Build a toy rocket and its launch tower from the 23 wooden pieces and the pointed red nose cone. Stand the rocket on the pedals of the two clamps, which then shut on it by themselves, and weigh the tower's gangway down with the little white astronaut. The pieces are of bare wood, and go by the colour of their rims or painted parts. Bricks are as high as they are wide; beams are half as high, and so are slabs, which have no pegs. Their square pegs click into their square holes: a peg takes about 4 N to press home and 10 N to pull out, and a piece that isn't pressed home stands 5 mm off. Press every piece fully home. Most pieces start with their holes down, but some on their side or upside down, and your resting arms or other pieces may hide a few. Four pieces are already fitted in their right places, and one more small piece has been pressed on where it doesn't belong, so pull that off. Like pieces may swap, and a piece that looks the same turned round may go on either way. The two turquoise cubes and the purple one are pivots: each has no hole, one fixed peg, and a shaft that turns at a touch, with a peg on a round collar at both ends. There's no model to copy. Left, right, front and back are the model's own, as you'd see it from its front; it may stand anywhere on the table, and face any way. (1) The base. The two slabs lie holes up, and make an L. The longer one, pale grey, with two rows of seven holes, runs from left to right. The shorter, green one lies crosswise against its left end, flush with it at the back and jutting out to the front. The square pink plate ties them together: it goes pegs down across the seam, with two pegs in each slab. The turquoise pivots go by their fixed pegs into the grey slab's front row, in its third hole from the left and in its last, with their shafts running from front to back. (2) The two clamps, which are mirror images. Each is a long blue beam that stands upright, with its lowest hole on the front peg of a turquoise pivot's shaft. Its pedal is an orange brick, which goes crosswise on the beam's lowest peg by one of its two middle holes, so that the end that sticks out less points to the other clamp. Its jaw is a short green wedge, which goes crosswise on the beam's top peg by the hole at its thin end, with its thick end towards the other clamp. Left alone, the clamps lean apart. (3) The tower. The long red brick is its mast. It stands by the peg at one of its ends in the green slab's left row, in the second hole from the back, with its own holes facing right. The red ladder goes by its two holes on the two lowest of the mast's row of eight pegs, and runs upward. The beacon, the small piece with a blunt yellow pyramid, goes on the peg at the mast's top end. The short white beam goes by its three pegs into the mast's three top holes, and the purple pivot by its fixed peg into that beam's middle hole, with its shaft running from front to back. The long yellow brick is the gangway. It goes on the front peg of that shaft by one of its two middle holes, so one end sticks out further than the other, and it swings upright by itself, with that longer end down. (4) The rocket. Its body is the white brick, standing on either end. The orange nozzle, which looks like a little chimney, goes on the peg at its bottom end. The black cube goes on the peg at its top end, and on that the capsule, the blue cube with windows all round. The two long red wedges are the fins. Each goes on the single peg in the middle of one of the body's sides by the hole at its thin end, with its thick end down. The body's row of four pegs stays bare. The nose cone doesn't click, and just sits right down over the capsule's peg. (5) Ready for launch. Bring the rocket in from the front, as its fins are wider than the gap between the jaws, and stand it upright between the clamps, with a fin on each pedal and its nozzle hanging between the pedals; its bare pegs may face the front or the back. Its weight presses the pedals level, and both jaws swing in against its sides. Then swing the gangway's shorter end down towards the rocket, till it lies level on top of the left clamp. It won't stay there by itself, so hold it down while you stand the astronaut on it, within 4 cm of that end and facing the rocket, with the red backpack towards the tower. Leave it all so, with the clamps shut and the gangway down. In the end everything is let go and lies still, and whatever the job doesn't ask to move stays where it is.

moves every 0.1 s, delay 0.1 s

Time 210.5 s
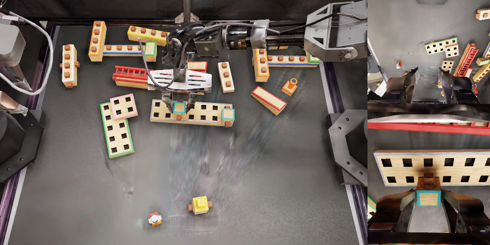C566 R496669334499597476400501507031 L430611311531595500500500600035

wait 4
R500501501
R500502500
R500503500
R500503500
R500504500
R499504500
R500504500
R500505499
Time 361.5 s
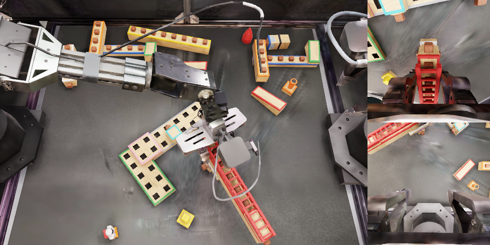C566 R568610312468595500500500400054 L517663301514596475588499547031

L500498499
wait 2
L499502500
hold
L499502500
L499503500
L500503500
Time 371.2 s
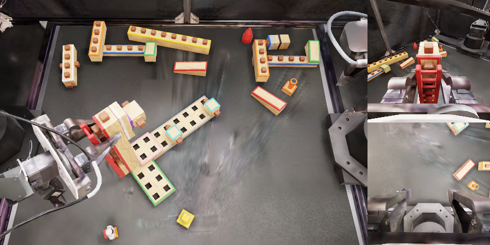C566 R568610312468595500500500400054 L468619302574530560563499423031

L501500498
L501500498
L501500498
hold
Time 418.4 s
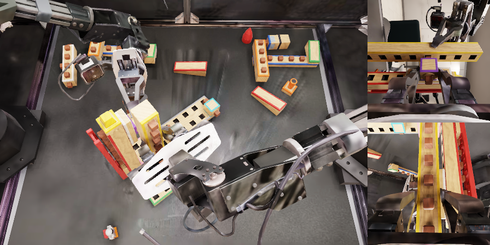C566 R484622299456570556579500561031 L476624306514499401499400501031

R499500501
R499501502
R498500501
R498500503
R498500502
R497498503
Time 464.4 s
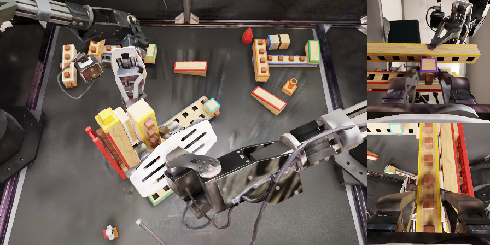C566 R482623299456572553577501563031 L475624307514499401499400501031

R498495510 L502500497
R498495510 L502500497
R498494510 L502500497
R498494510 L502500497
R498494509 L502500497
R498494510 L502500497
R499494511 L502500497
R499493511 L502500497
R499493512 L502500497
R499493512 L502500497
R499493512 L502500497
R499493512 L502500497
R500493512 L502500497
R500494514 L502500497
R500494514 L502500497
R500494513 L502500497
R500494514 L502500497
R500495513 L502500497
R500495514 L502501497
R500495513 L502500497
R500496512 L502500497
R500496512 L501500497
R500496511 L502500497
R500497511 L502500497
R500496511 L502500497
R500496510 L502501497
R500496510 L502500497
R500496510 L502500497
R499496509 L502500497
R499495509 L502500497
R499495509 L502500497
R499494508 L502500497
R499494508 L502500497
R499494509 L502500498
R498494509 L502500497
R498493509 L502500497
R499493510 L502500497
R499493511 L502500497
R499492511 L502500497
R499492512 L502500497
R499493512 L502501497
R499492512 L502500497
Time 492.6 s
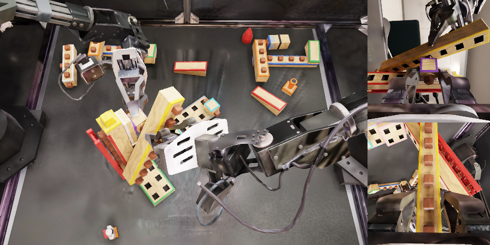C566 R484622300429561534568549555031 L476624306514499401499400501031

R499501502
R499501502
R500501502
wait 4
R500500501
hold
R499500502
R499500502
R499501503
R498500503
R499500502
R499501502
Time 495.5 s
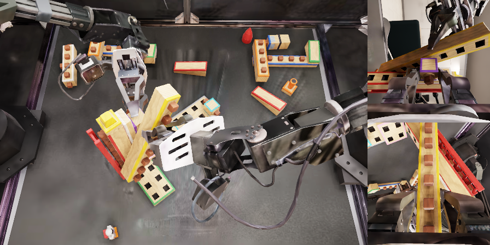C566 R483622302429562534569548555031 L476624306514499401499400501031

R498500521501504500490 L501500492
R498499522501504501490 L501500491
R497499525501505501490 L501500490
R497499527502505500490 L501500489
R497498529502506500490 L502500489
R496498533502506501490 L502499487500503499490
R496498534502506501490 L502500487500503500490
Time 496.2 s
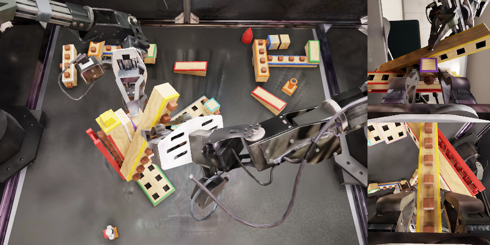C566 R482622302429562534569548555031 L476624306514499401499400501031

R496498536502507501490 L502500486500503500490
R496497539503507501490 L502499485501503499490
R496498540503507500490 L502499484500504499490
R500500500500500500490 L500500500500500500490
R500500500 L500500500
R500500503
R500499503
R500500502
R500500501 L500500499
R500499500
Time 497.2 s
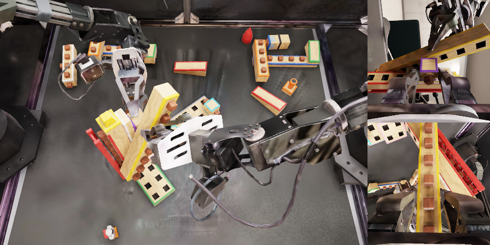C566 R482622302429562534569548555031 L476624306514499401499400501031

hold
hold
hold
hold
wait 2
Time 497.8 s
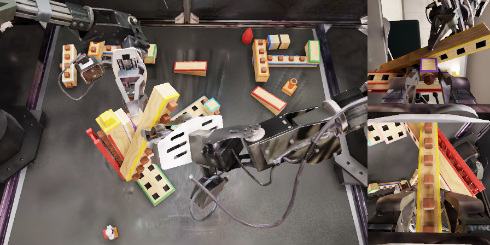C566 R482622302429562535569548554031 L476624306514499401499400501031

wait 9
R501500496500499500490 L500500501
R502500493 L500501502
R502501492500498500490 L499500503
R503501489 L500500504
R504501487499497499490 L500500504500499501490
R504501485499497499490 L500500505
R504501486 L499501504
R504501486500497500490 L499500505
R504501486499497500490 L500500505
R504501485499497499490 L499501504
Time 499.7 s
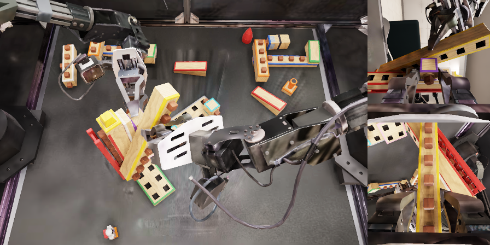C566 R482622302430562535569548554031 L476624306514499401499400501031

R504500486499497499490 L499501504
R504501487500497499490 L500500505
R503500486499497500490 L499500504
R504500486499497500490 L499500504
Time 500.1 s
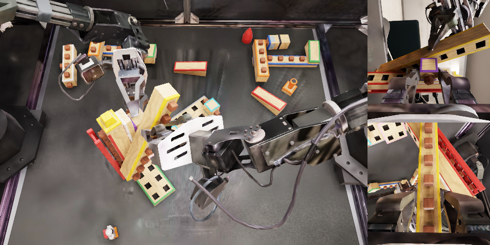C566 R482622302430562535569548554031 L476624306514499401500400501031

R500500500500500500490 L500500500
R500500500
hold
R501502498
R500501499503500496490
R499502499506500492490
R498501499510500488490
R498501499511500486490
R498500498512500485490
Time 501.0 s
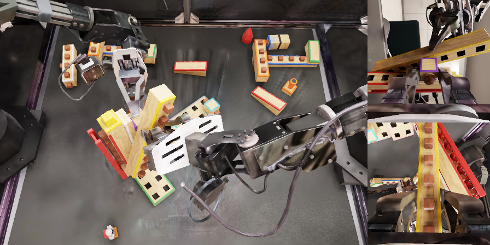C566 R483622302436565540573536558031 L476624306514499401500400501031

R498501500512501485490
R498501499511501486490
R498502499510501487490
R498502500508500490490
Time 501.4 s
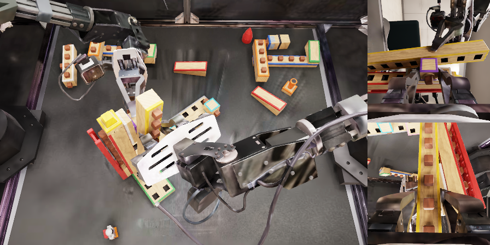C566 R482622302448569550578514561031 L476624306514499401500400501031

R499502500506500492490
R499501500503500495490
R499502501502500497490
R500502501
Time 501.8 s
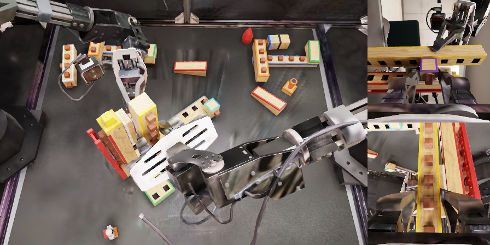C566 R482622301454570555579503562031 L476624306514499401500400501031

R499502500
R499502500
R499502500
R499502500
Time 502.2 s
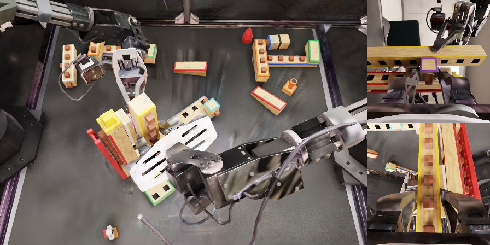C566 R482622301454570555579503562031 L476624306514499401500400501031

R500502501
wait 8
R500501500500500500524 L500500501500500499520
R500501500500500500524 L500500500500500499520
R500501500500500500519 L500499500500500499517
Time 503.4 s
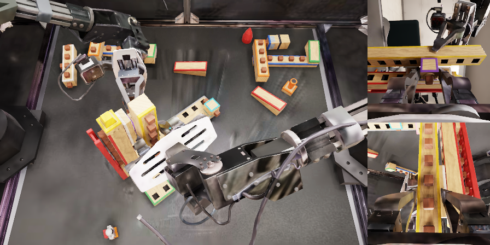C566 R482622301455570555578502562042 L476624306514499401500400501040

L501498501
L501498501
L501498501
L501498501
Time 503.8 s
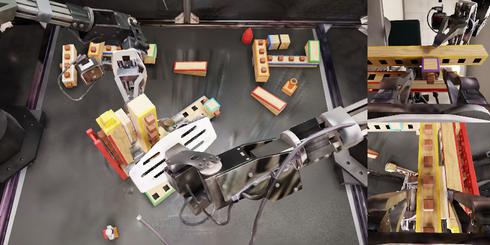C566 R482622301455570555578502562053 L476625306514499401500400501050

hold
hold
R505491494 L498499513
R510482489 L497499525
R519469480499501501500 L492507542506499495500
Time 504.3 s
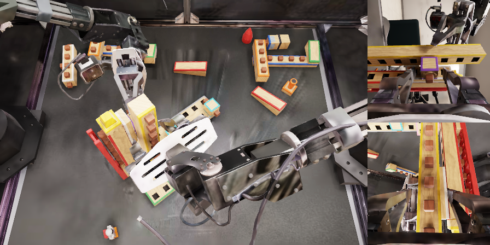C566 R483622301456570555579501562053 L475624308513498401499400501050

R525455475497501503500 L488513551512497490500
R539446486490509507500 L483524550521497482500
R550444502484517510500 L480531546528498476500
R558452519479524513500 L476533544533501474500
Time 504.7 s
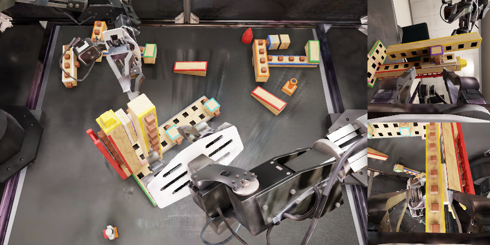C566 R493611294457572554582506556053 L471630324517512402483403485050

R563462528477527512500 L473532545535503474500
R566472531476528511500 L468531549536506476500
R567478532476529510500 L463531550536509477500
R569485529476530510500 L458529552535513480500
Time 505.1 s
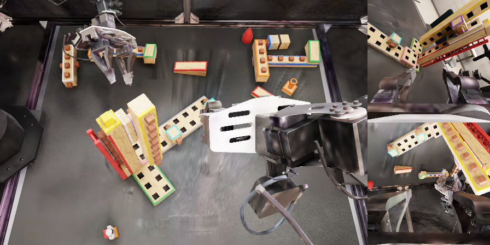C566 R515598302462580547592531522053 L462642340522543413450428452050

R571490526476530509500 L455528553535515482500
R571497522476530508500 L450525555536519484500
R569502520476531507500 L446522555536521486500
R556510515477532506500 L442518556534524490500
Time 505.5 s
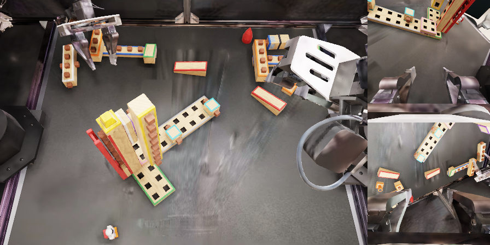C566 R540594310467587536587543477053 L446652359521571433425468443050

R545516511477533506500 L438515556533526493500
R533521507477533505500 L439510553530527496500
R527522505477533505500 L439506549528528498500
R523522501477534505500 L448509540522524501500
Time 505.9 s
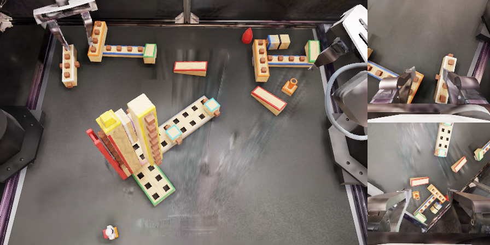C566 R556599314470593523565537434053 L427657378512590458407496464050

R522522498477534504500 L456512533518519502500
R519520496478531503500 L473518520511512502500
R516519495480529503500 L485521511506506501500
R512516495483525502500 L494515504503503501500
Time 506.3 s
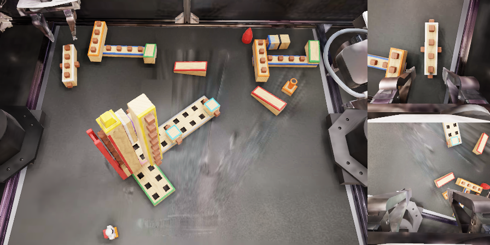C566 R564605313471595510530519407053 L414662388505596473401501483050

R509514495485522501500 L496509502
R506512495488517500500 L496504502
R504510496490513500500 L497503502
R501507498495507500500 L497503502
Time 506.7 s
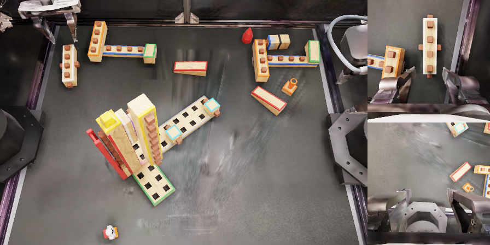C566 R569609312469595502506504400053 L414664388505596474401501484050

R499505499497504499500 L497503501
R497503499 L497502500
R497502499 L498501501
R497503500
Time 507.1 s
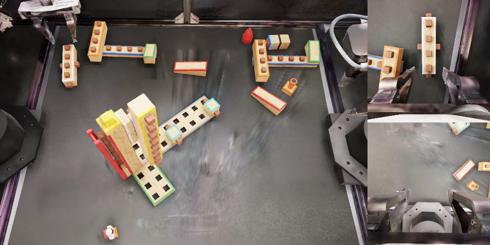C566 R569610311468595500502501400053 L413665388504597474401500485050

R497502500
R497503501
R498502500
R498501500
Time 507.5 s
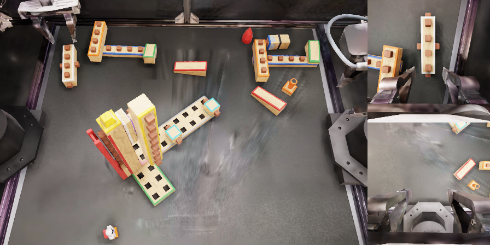C566 R569611311469595500501500400053 L413665388504597474401500485050

hold
hold
hold
hold
L501508498500500500514
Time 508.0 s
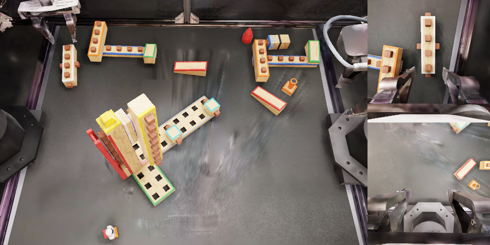C566 R569611311470595500501500400053 L413665389504597474401500485050

L502515495500500500514
L501513496500500500508
L503512495
L503512495
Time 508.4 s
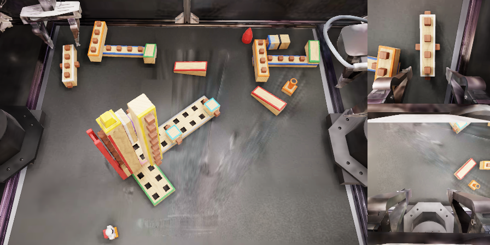C566 R569611311470595500501500400053 L412669388504597475401500485063

L503513495
L503510496
L503507497
L503507496
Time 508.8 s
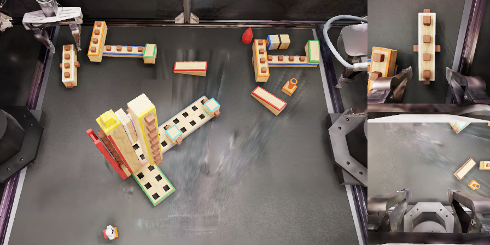C566 R569611311470595500501500400053 L412673387504597475401500484063

L504508496
L503508496
L504507497
L504504497
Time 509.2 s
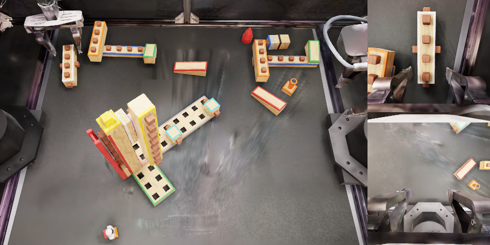C566 R569611311470595500501500400053 L412675386504597475401500484063

L503502497
L504501498
L504500498
L504500498
L504500498
L503500498
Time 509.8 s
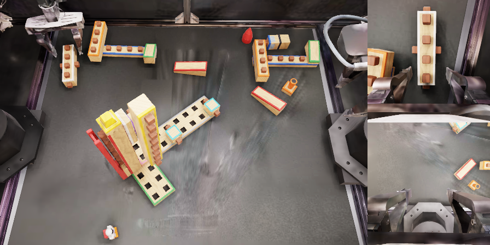C566 R569611311470595500501500400053 L412676386504597475401500484063

L502500499
hold
hold
hold
L500500500500500500460
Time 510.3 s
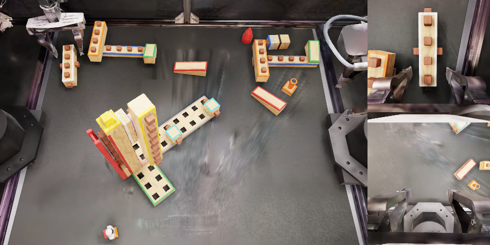C566 R569611311470595500501500400053 L413676386504597475401500485063

L500500500500500500460
L500500500500500500460
L500500501500500500470
L500500500500500500470
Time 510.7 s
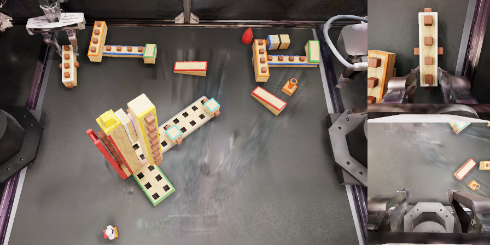C566 R569611311470595500501500400053 L413676386504597475401500485031

L500500500500500500470
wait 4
R493502508502501498500 L503488501500501500490
R485503516504501496500 L505478502500503499490
R476506530506502494500 L515460506502508495490
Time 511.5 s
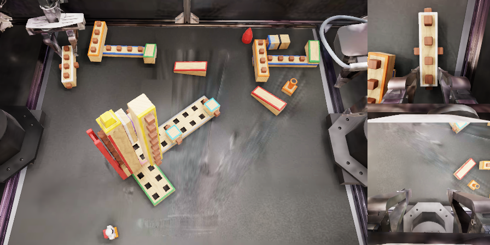C566 R567612313472596501500502400053 L413675384503596472401499486031

R470508540507502492500 L524448510505514491490
R469513552507502490500 L538443510506523486490
R469517559507502489500 L550442509507530482490
R474521565505502489500 L556447503508533480490
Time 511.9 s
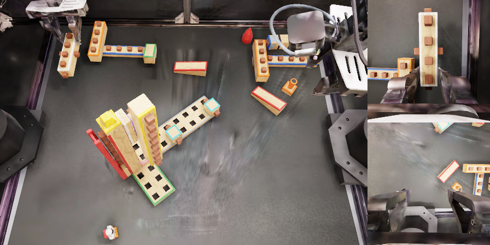C566 R557616327483598508500508400053 L422661385509596473401511507031

R479524566504501488500 L558450500508534479490
R486526567503501489500 L558454498509534478490
R492528566502501489500 L558456495509534478490
R499529565501500490500 L556458492510533478490
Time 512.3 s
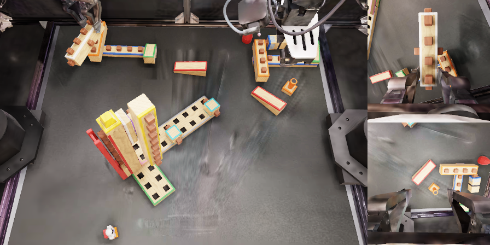C566 R550627353501599512501512401053 L444645383522594473423534554031

R504531564500500490500 L556458489510534478490
R511533563499500490500 L554458485510534477490
R515534561498500491500 L553457481510534477490
R520534558497500492500 L552458478510533477490
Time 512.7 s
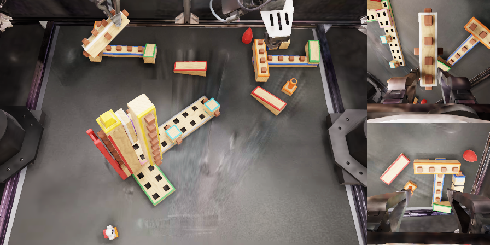C566 R553641375514599509503509400053 L462633377534589470464542584031

R524536555496499492500 L550458476510533477490
R526536548496499493500 L548457473510533477490
R526534542497500494500 L545455470511532476490
R520531531498500496500 L542455467511532475490
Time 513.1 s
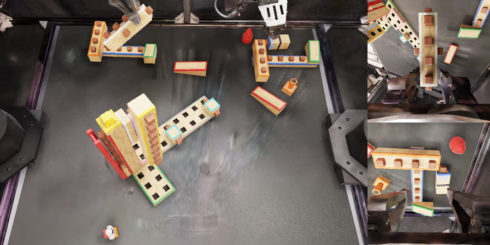C566 R562656392524597503504502400053 L477620367543583464513534593031

R516529522498499498500 L540456464511532475490
R510522514 L536458462510532475490
R506517509500499500500 L533461460510532475490
R504507504 L529465460510530475490
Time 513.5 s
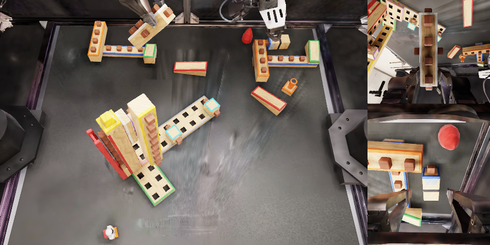C566 R566666398526596500504499400053 L488609355549575456552515584031

R503499501 L525469463509527476490
R502495500 L521474467507522479490
R503494499 L518475471506519481490
R502494499 L513479479505514484490
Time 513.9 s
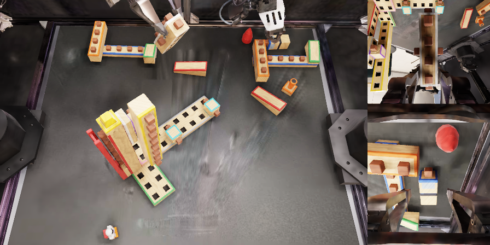C566 R566668399527596500505499400053 L495602342550568446578491562031

R502494499 L511482483504510487490
R502494499 L507486491502505492490
R502495499 L505488496500502495490
R500494500 L503489499500501496490
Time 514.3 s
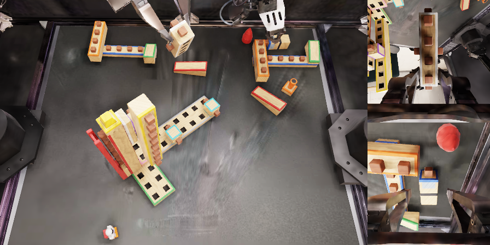C566 R566668399527596500505499400053 L498599337551564443583480552031

R500495500 L502490499500500497490
R501497500 L502491500
L502491500
L502491500
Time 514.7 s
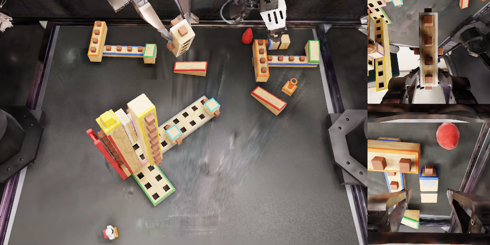C566 R566667399526596501505499400053 L498599337552564443583479551031

L501495500
L500497500
L501498500
L500498501
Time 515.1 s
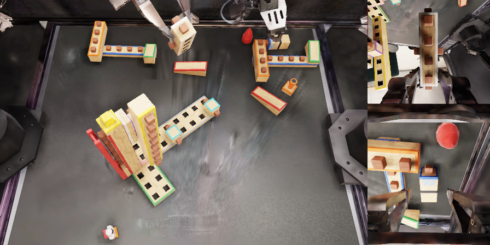C566 R566667399526596501505499400053 L499597337552563443583477551031

hold
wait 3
R502508500
R503515500
R503514500
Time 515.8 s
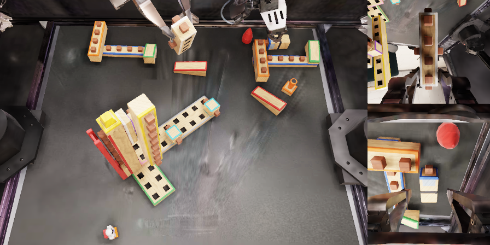C566 R567668399526597501506500400053 L499597337553563443583477551031

R504516500
R504518500
R505520499
R504519499
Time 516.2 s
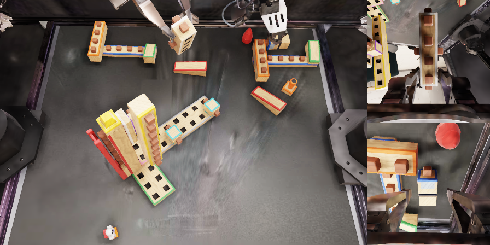C566 R568671399525597502506501400053 L499597337553563443583477551031

R504517499
R504516498
R503516498
R504518498
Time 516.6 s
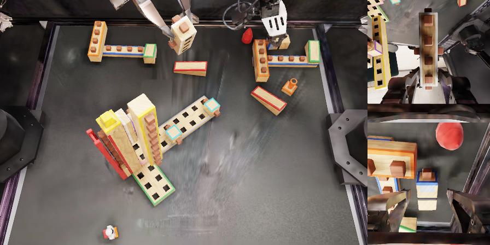C566 R568673399525597502506501400053 L499597337553563443583477551031

R504517498
R503513498
R502511497
R502509498
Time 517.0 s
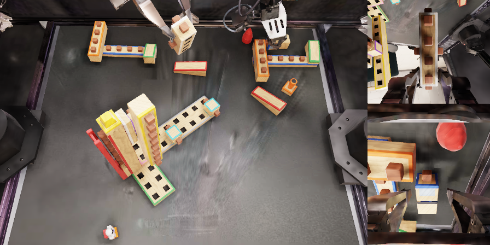C566 R569675399525597502506501400053 L499597337553563443583477551031

R502509498
R501507498
R501505498
R500502500
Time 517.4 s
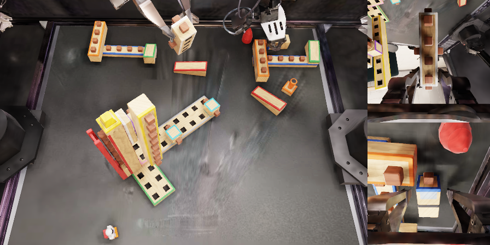C566 R569677399526596501506500400053 L499597337553563443583477551031

hold
hold
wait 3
R499499500500499500460
R500500500500499500460
